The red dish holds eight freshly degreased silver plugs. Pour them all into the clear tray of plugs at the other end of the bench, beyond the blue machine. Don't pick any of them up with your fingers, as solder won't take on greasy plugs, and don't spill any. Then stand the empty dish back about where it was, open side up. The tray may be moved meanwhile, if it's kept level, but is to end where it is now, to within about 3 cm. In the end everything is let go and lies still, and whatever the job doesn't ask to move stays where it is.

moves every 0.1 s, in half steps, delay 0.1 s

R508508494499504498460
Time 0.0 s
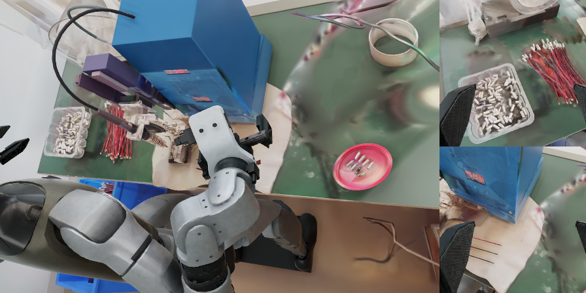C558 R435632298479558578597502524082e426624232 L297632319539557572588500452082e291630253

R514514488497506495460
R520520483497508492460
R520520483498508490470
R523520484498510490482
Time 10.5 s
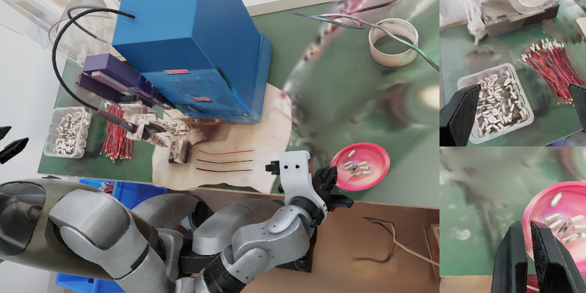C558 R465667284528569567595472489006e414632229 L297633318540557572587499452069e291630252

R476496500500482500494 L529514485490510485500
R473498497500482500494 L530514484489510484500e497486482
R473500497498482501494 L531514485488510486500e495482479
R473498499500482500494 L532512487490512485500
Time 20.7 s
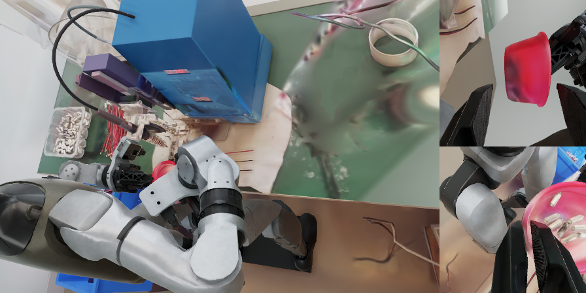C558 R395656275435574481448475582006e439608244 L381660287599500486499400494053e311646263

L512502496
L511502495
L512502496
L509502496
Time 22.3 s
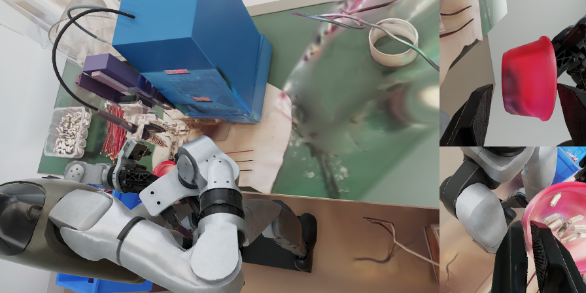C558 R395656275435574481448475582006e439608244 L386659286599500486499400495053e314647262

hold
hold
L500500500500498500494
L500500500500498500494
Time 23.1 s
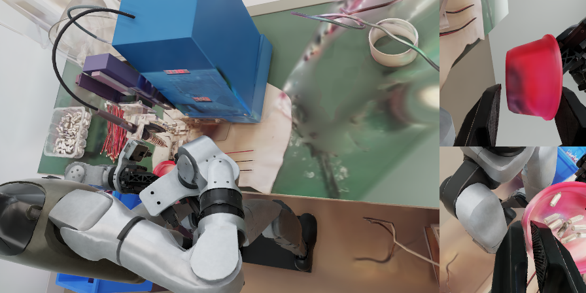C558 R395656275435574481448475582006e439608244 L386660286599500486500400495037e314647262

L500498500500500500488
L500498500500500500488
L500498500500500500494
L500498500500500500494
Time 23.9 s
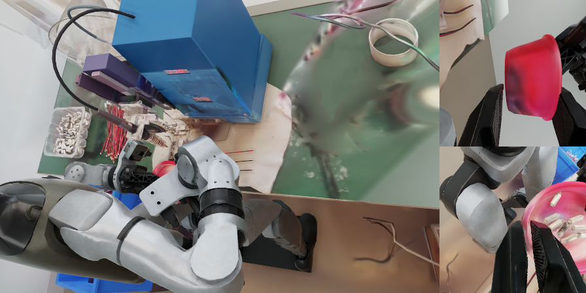C558 R395656275435574481448475582006e439608244 L386660286599501486500400495035e314647262

R500500500500502500514
R500500500501500502514
R500500500500500500511
hold
hold
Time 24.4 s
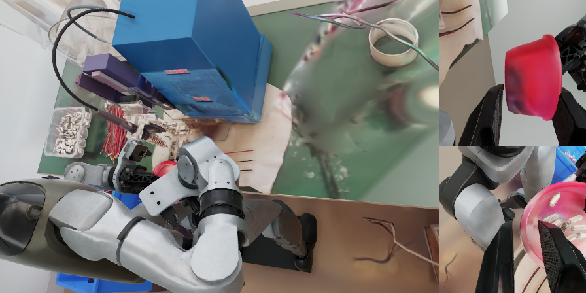C558 R395656275435573482448475582019e439608244 L386660286599500486499400495035e314647262

hold
hold
R503488498
R504476495
R503472498
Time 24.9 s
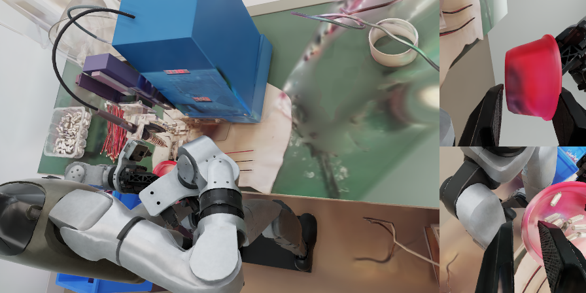C558 R395655274435574481448476582019e439607244 L386660286599500486499400495035e314647262

R507474503 L488498501501496502500
R512476506 L478496503501492502500
R515476507 L469494505501488502500
R510484508e502476503 L465494510503488500500
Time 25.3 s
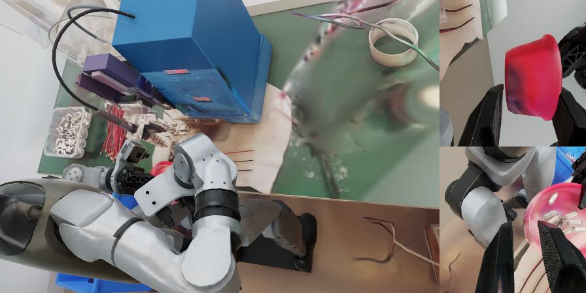C558 R397651274435574481448476582019e439603243 L384659286599500489499400496035e312646260

R505492504e503478505 L465492510502488499500
R502496503 L466492511503488500500
R501498504 L465492510503488500500
R501498504 L465492510503488500500
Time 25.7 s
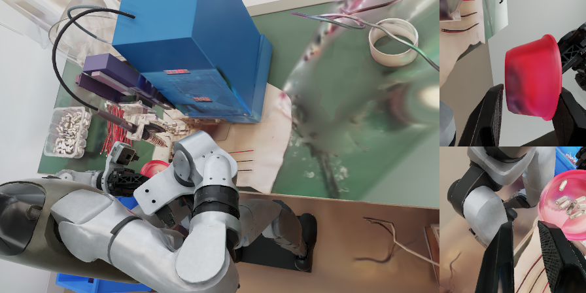C558 R398650274435574480448476582019e439601244 L378659287600500496500400496035e309644257

L465492510503488500500
L465492510503488500500
L464492511503488500500
L465494510503488500500
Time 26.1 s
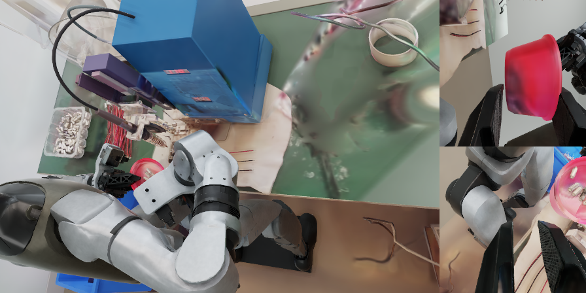C558 R398650275435574481448475582019e439601244 L372657288600500502500400496035e306642253

L464494511503486500500
L464494511501486502500
L464494511502488503500
L464492511504488502500
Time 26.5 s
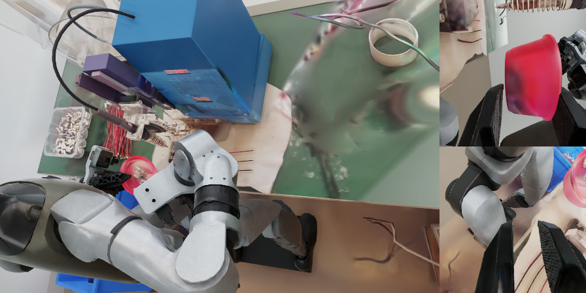C558 R398650275435574481448475582019e440600244 L367656290599499510500400496035e303639250

L464494511504488502500
L464494511501486502500
L465494512501488502500
L462494512502488503500
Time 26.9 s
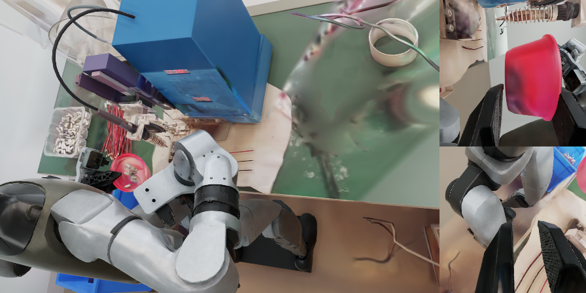C558 R398650275435574481448475582019e440600244 L361655291599499517500400496035e301637248

L462496512502488503500
L462496512502486503500
L463496514502486503500
L463496514501486504500
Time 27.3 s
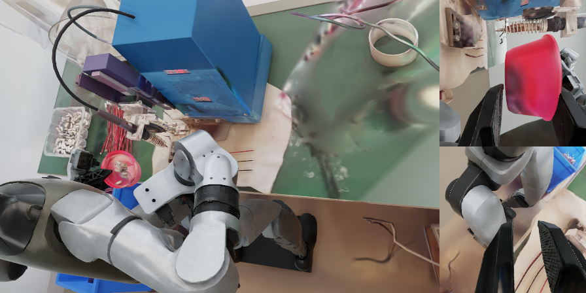C558 R398650275435574481448475582019e440600244 L356654293597499524500400496035e299634246

L461496515501488504500
L460498513500488503500
L460498513500486503500
L459500514501486504500
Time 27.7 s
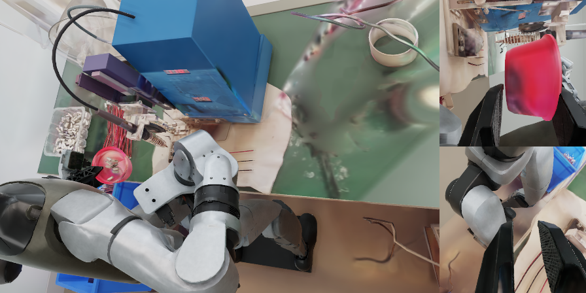C558 R398650275435574481448475582019e440600244 L350653295595498531500400495035e298632244

L460498516501486504500
L461500517501486504500
L461498517501486504500
L459498519499486506500
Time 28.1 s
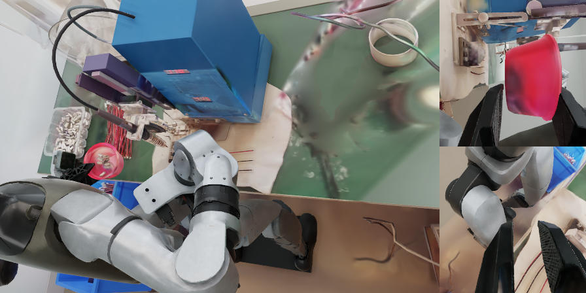C558 R398650275435574481448475582019e440600244 L345652298592498538500400495035e297630243

L459498519499486506500
L461500517499486506500
L461502517499486506500
L462500519499486506500
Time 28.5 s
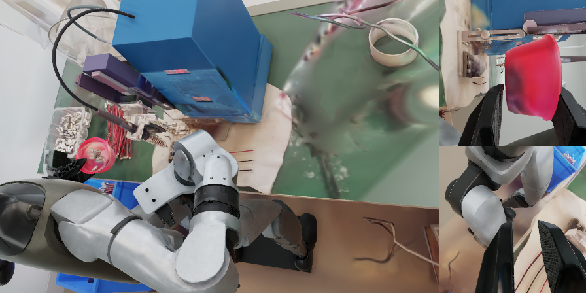C558 R398649275435574481448475582019e440600244 L340651301589498545500400495035e296629243

L460498520499486506500
L460498520499486506500
L460500520499486506500
L460500520499486506500
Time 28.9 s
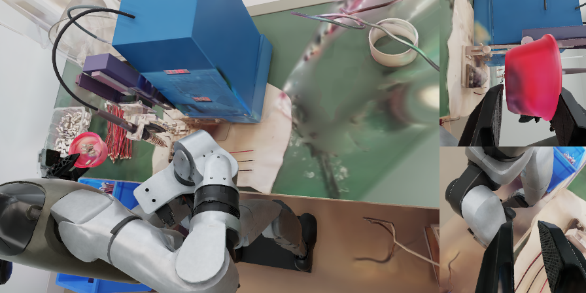C558 R398649275435574481448475582019e440600244 L335650304586498552500400495035e296629243

L459502521499484506500
L460500523499486506500e502504503
L460500523499486506500e502506503
L460500520499486506500
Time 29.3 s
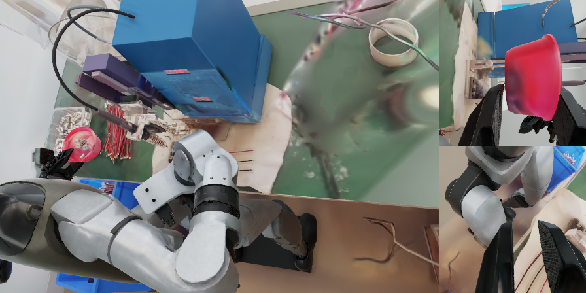C558 R398649275435574481448475582019e440600244 L330649308581498558500400496035e296629243

L458502517499486506500
L459500519499484506500
L458500520499484506500
L459498521499486506500
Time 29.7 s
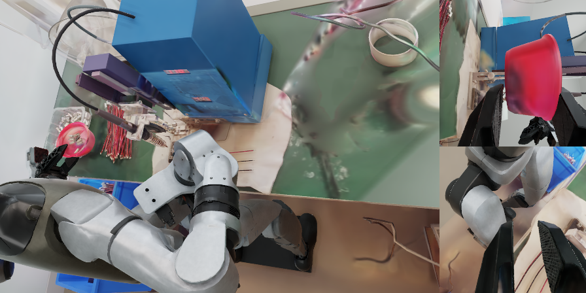C558 R398649275435574481448475582019e440600244 L325649310577498564501400497035e296630244

L456500521499486506500
L456500521500486507500e502510510
L458502520500486507500e506514508
L457502518500486507500
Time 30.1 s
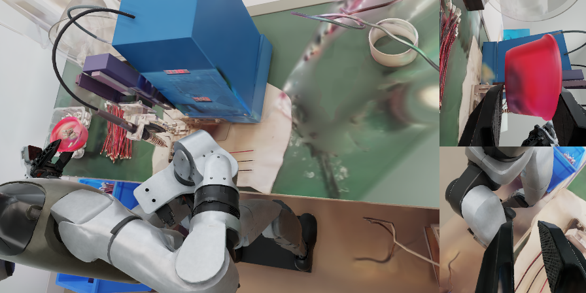C558 R398649275435574481448475582019e440600244 L320649314572497569500400496035e296631245

L457508515496486508500
L455506516497486507500
L457502518499486506500
L457500518499486506500
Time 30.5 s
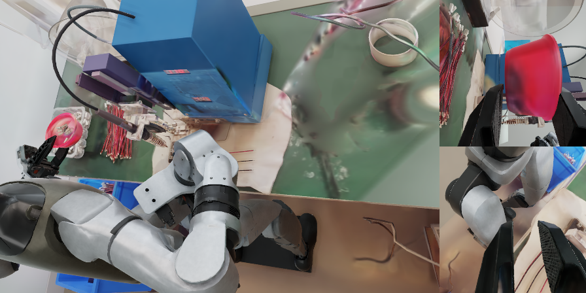C558 R398649275435574481448475582019e440600244 L314650317567499574501400497035e296632247

L457500518499486506500e501508512
L454500518500486507500e500510514
L454502515500486507500
L455510512497486509500
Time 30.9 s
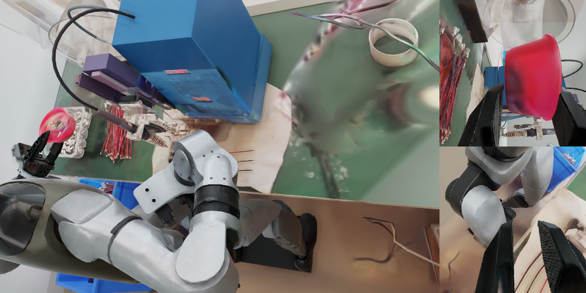C558 R398649275435574481448475582019e440600244 L309649320562497578501400496035e296634249

L454508515498486511500
L453506516499486513500
L453504516500486514500
L454504515503488515500
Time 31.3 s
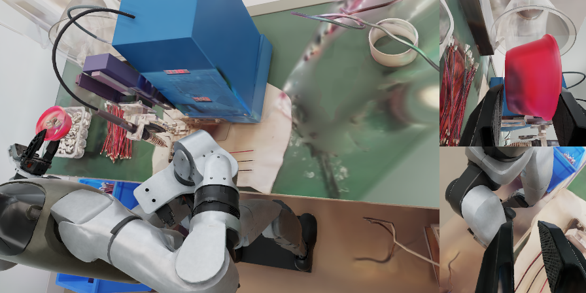C558 R398649275435574481448475582019e440600244 L304650323557499582503400497035e295634251

L454504515504488517500
L453506513504488519500
L453506513503488522500
L455506512504490524500
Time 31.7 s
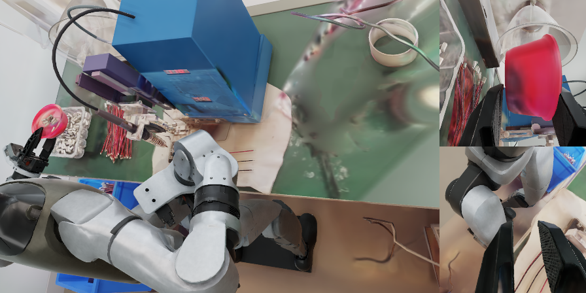C558 R398649275435574481448475582019e440600244 L298652325552501585509401495035e294634253

L456506511504492524500
L462504509503492522500
L466506507503494522500
L470506506503494522500
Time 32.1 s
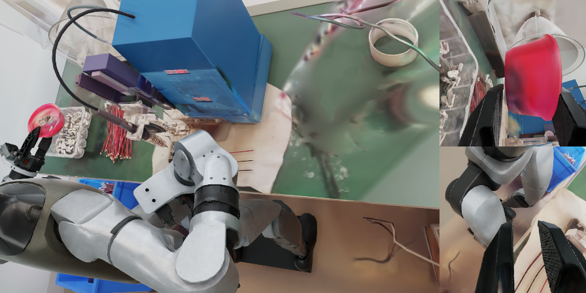C558 R398649275435574481448475582019e440600244 L293653327548503587518402493035e293633254

L470506506504494524500
L470504506503496522500
L472504505505496521500
L473502504504496519500
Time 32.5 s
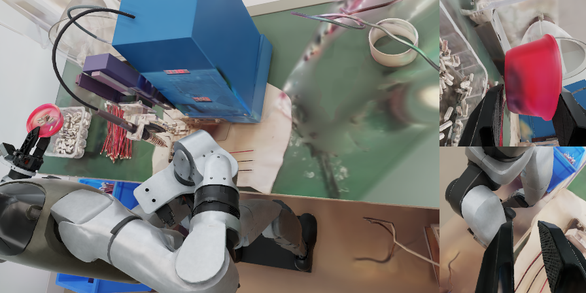C558 R398649275435574481448475582019e440600244 L290654328546505588527404491035e293633255

L475502503504496519500
L477502502502496520500
L477502502502496520500
L478500503504498519500
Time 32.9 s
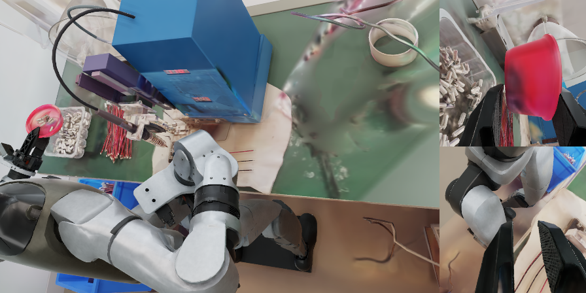C558 R398649275435574481448475582019e440600244 L288655328545506589534407489035e293633255

L478500503504498519500
L478502503502498520500
L477500502502498520500
L480498502503498518500
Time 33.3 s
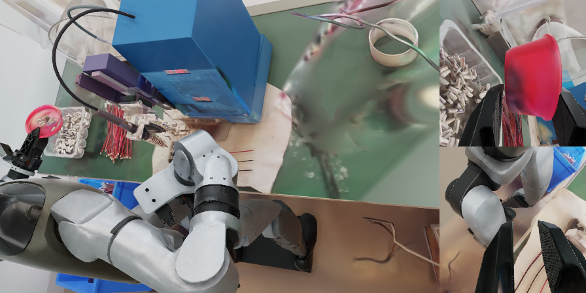C558 R398649275435574481448475582019e440600244 L287656329544507590540409488035e292633255

L478498503503498518500
L478500503504498519500
L477502502503498522500
L477500502503496522500
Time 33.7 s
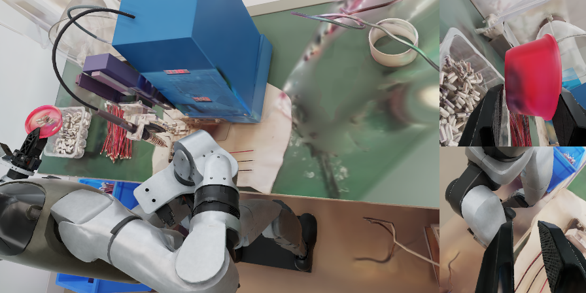C558 R398649275435574481448475582019e440600244 L285657329543508590546412486035e292633256

L480498502502496520500
L484496501501498516500
L486496500501498512500
L486496500501498509500
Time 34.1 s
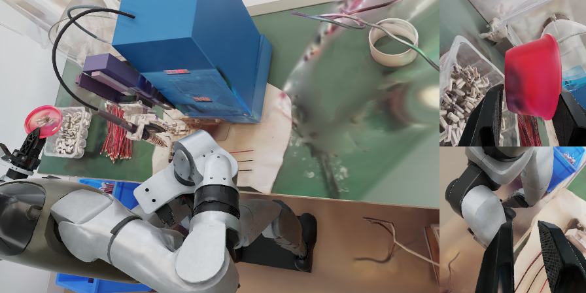C558 R398649275435574481448475582019e440600244 L284657329542509590551416485035e292633256

L488494501500498507500
L487496499500498507500
L488496501
L493496500
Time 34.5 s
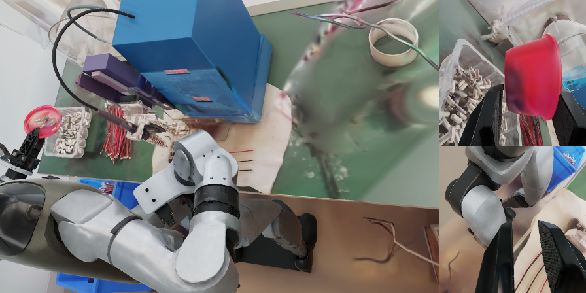C558 R398649275435574481448475582019e440600244 L283657329541510590553417485035e292633256

L496496501
L496498501
hold
hold
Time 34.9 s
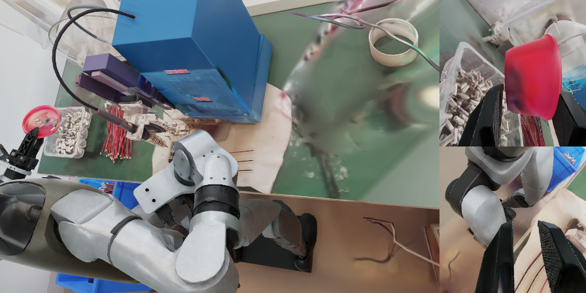C558 R398649275435574481448475582019e440600244 L283657329541510591554417485035e292633256

hold
hold
hold
hold
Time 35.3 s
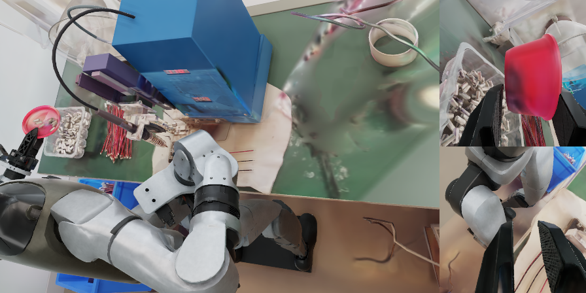C558 R398649275435574481448475582019e440600244 L282657329541510591555418485035e292633256

L498500501503500515500
L497500502509500530500
L497498502513500542500
L498500501514498544500
L498500501514498544500
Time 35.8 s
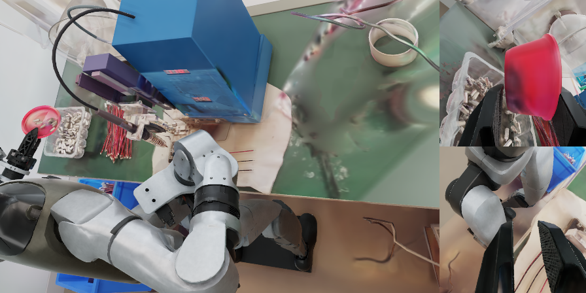C558 R398649275435574481448475582019e440600244 L281656330539513591568429481035e293633255

L498498504514498544500
L498498504513500547500
L501500502512500545500
L503500500512500545500
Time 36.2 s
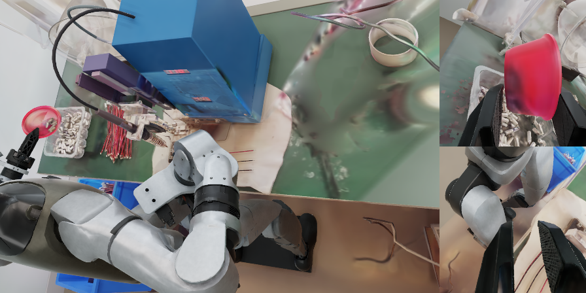C558 R398649275435574481448475582019e440600244 L280656330534515593584451477035e295634253

L504500499512500545500
L506500501513500547500
L506500501513500547500
L506500501512500545500
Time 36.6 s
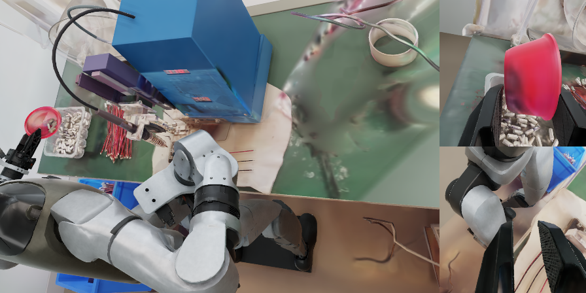C558 R398649275435574481448475582019e440600244 L280655330529517594594477475035e297635251

L507500500512502545500
L507500500514502544500
L507500500515500546500
L504502499514500544500
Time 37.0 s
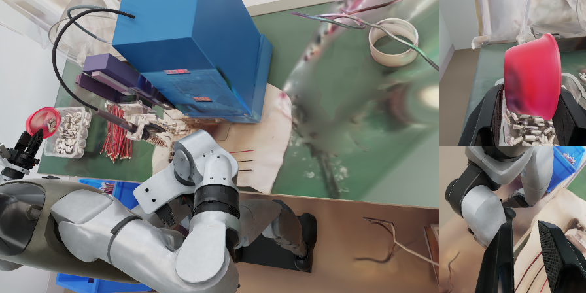C558 R398649275435574481448475582019e440600244 L280655330525518595596505473035e299636250

L506502498512500545500
L504502499511500541500
L504502499512500538500e518514505
L504502499507498524500e515512504
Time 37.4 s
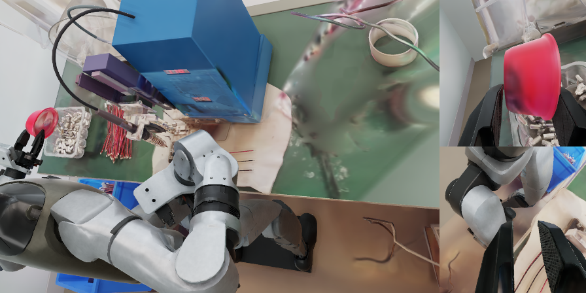C558 R398649275435574481448475582019e440600244 L281654330521517596591531474035e300638250

L500502497502498510500
hold
hold
hold
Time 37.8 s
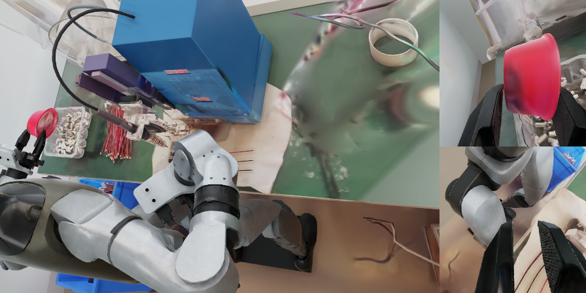C558 R398649275435574481448475582019e440600244 L281655330520517597589538475035e302639250

L512492496498502497500
L521488492494504492500
L529484492491506487500
L533482492490508482500
L535484490489510484500
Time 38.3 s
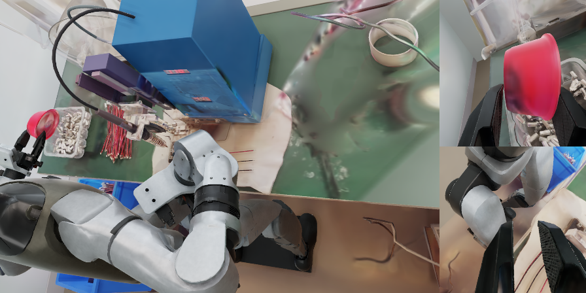C558 R398649275435574481448475582019e440600244 L284653329523521595589535471035e302637247

L535484490489510484500
L534484493489510484500
L535484490489508484500
L535484490489508484500
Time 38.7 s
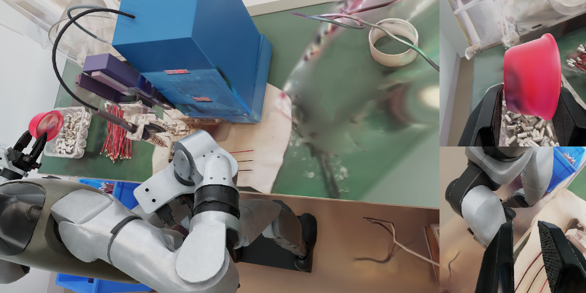C558 R398649275435574481448475582019e440600244 L289651327530526592590525464035e301634244

L536486489487508485500
L535488490487510485500
L534490489486510483500
L534490489486508483500
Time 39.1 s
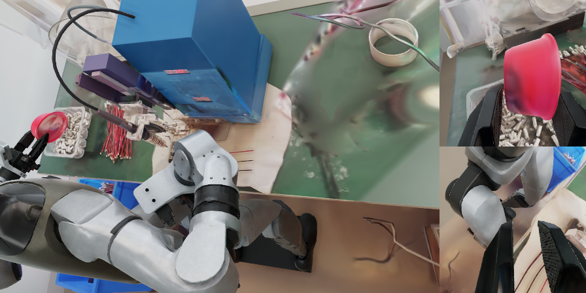C558 R398649275435574481448475582019e440600244 L294649325536530588589515458035e300631241

L535490488486508483500
L535490488487508485500
L532492487487508485500
L532494487487506485500
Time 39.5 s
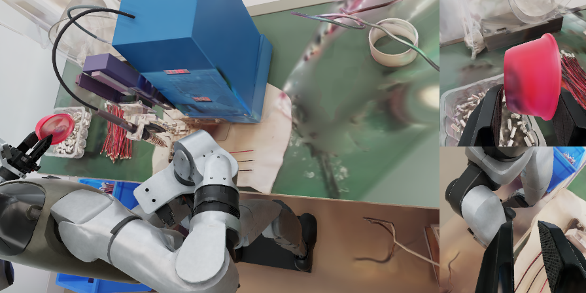C558 R398649275435574481448475582019e440600244 L301648323544534583588504452035e298628240

L531494488487506485500
L532496487485506486500
L531498485485508486500
L531498485485508486500
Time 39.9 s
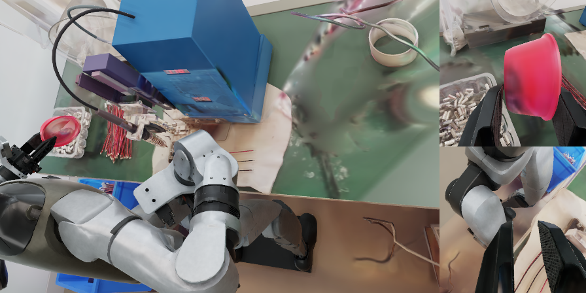C558 R398649275435574481448475582019e440600244 L306647321551537578585493448035e297626239

L531500485485506486500
L533502484485506486500
L533506484485506486500
L534508486484508487500
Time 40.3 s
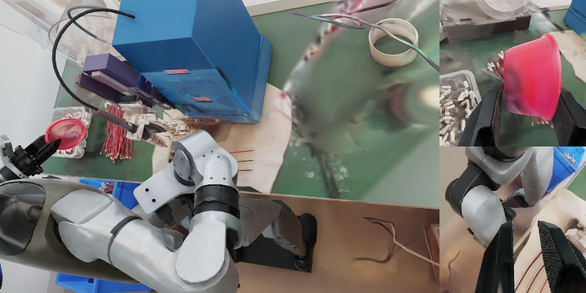C558 R398649275435574481448475582019e440600244 L312647318556540572582484445035e296624238

L534512486483508485500
L533512484483506485500
L533514484484506487500
L535512483484506487500
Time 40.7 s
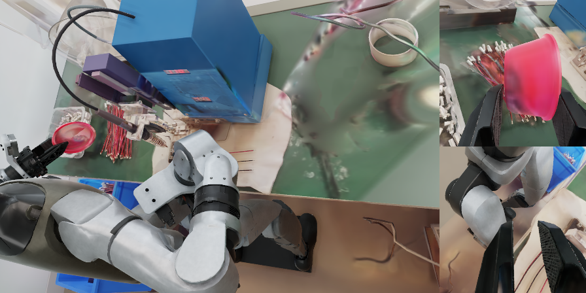C558 R398649275435574481448475582019e440600244 L317649316562542566578473443035e295624239

L535514483484508487500
L535512483484508487500
L535514483484508487500
L533512482484506487500
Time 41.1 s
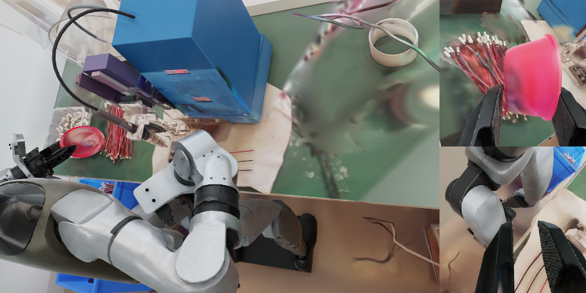C558 R398649275435574481448475582019e440600244 L322651314567544559574464443035e294623240

L533512482483506485500
L535510480483508485500
L536510482483508485500
L535510480484508487500
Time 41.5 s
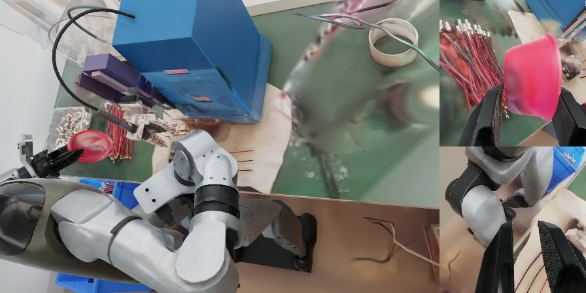C558 R398649275435574481448475582019e440600244 L327653311572544553569455443035e293624241

L537510479483508485500
L536508478483508485500
L536506478483508485500
L536506478483510485500
